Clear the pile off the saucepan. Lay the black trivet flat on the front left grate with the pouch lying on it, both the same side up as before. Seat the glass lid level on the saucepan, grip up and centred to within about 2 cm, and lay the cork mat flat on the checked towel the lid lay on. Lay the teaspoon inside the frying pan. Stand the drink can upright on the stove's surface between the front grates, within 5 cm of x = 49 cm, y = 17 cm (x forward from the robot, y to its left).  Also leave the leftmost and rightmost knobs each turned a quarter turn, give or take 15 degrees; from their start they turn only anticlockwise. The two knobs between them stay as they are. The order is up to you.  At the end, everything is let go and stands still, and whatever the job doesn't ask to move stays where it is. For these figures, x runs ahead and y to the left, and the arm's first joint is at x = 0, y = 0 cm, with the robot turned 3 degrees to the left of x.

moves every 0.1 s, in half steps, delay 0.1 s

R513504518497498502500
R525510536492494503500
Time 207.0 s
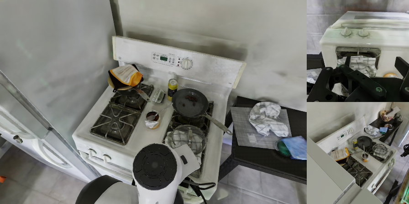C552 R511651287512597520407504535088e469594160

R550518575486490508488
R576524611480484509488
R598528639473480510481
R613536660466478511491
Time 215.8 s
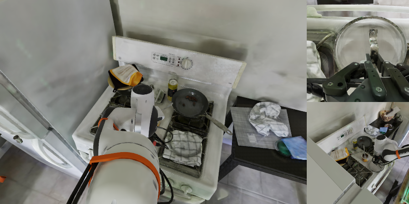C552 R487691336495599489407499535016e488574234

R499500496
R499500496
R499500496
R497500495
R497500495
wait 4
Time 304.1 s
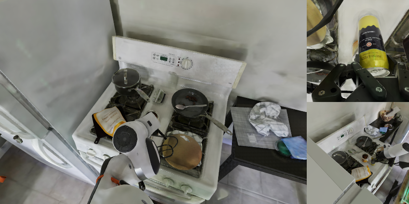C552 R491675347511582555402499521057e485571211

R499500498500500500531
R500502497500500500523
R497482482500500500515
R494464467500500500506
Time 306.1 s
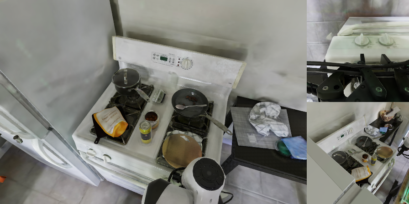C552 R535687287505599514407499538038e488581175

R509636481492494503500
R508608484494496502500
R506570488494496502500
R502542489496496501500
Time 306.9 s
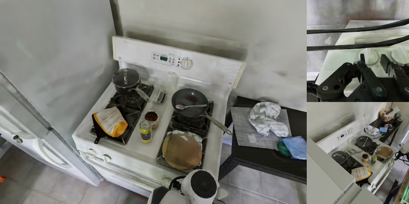C552 R537708285504599512407499537038e493574193

R497510492
R497510492
R497510492
R497510492
R495508493
R495506496
R494504499
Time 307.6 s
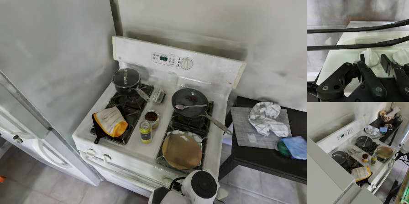C552 R537709284504599511407500536038e493574194

R494502499
R493502500
R494500502
R494500502
R494500502
R494500502
R494500502
R494500502
R496500501
R496500501
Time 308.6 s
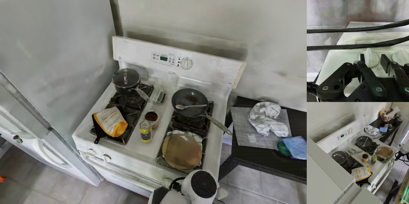C552 R537709284504599510407500536038e494573194

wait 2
R500514500
R501528502
R505546504
R508560504
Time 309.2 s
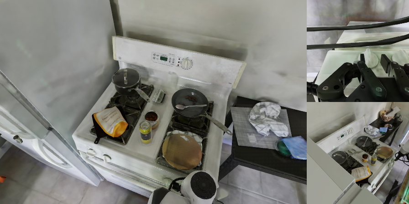C552 R537710284503599511407499536038e494573195

R511560505
R511554505
R508538504498500501462
R508522504498500501462
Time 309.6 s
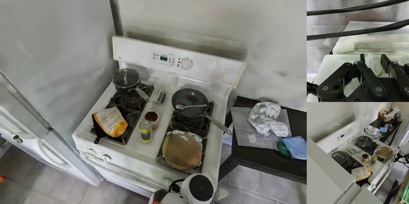C552 R537718284503599511406499535037e498572205

R509508506500502500465
R509500509500502500475
R509498509500502500484
R507498510500502500485
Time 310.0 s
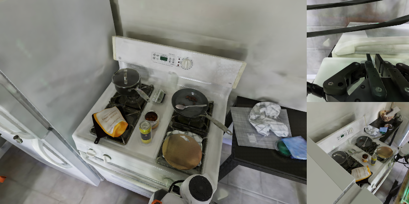C552 R537720284503599510406499535015e499572209

R507498510500502500485
R507498510500502500485
R507498510
R507498510
R507498510
R507498510
R507498510
R507498510
R507498510
R507498510
R509498509497500490490
R509498509498496480490
R510498507493492463490
R511498509494490453490
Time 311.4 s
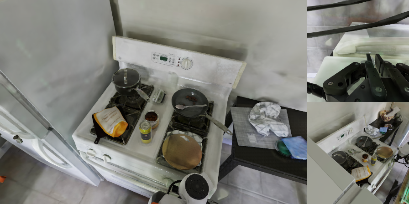C552 R537720284509599509406505533015e497572210

R511498509494488446490
R511498509494488446490
R511496509492488444490
R510496510491488443490
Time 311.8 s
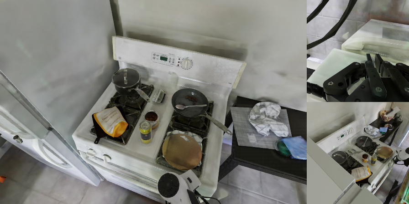C552 R538720283533594507408531524014e492571215

R510496510490488441490
R511496512490486441490
R511496512490484441490
R509496513490484441490
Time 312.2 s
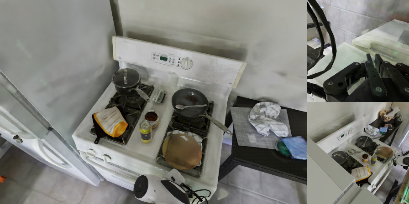C552 R538720283558581505419557513014e489571219

R509496513490482441490
R509496513491482443490
R509496513490480444490
R508496514488480442490
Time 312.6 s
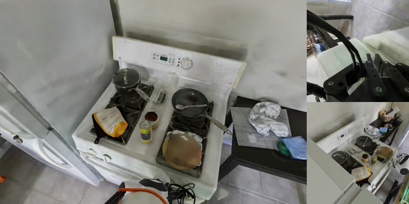C552 R539719283578562508437578501013e489572228

R508496514488478442490
R508496514488478442490
R506498515490478444490
R506498515488480445490
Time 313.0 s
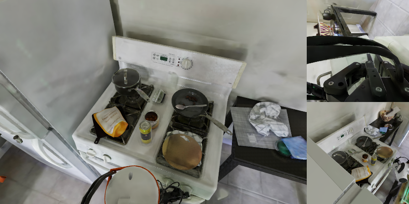C552 R539719283589543513458590490013e490576242

R505498514492484454490e491572626
R505500514493486463490e488566604
R503502515498492477490
R505502514501498487490
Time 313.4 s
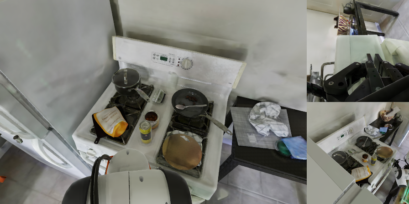C552 R539718283596521521484596479012e489585259

R505504514503500493490
R505504514
R505504514503502498522
R505504514504502499522
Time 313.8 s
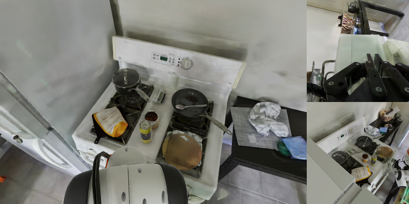C552 R539718283596518522487597478012e489587263

R505504514504502499521
R503502510504502499512
R482496503
R463490499
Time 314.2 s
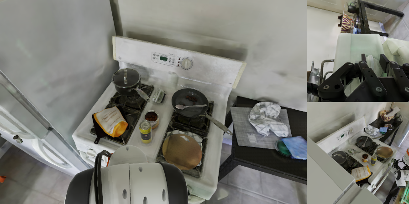C552 R540718284596518522487597478034e489588263

R439472494503502498513
R421454489503502498513
R429444494505502497518
R444436498505502497509
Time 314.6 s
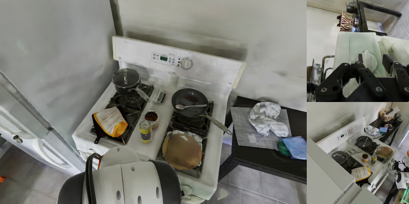C552 R532718283596519522486597478046e485587262

R472442498504502495508
R490452497504502495500
R501462494
R503470493
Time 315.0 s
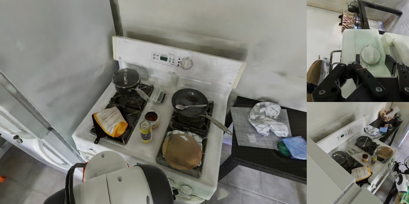C552 R527714284596518523486597479055e482584258

R501474492
R501474494
R501474494
R499474496
R499476496
R499476496
R499476496
R499476496
R499476496
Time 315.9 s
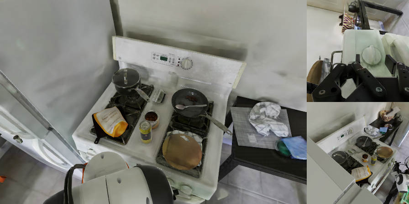C552 R527713283596518523487597479055e482584257

R499476496
R500480497
R502486499
R502492499
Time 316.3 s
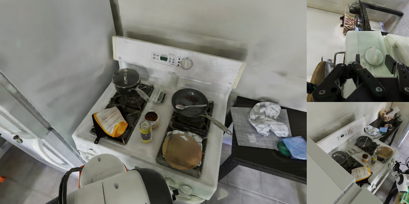C552 R526711283596517522487597480055e482582255

R502496499
R502496499
hold
hold
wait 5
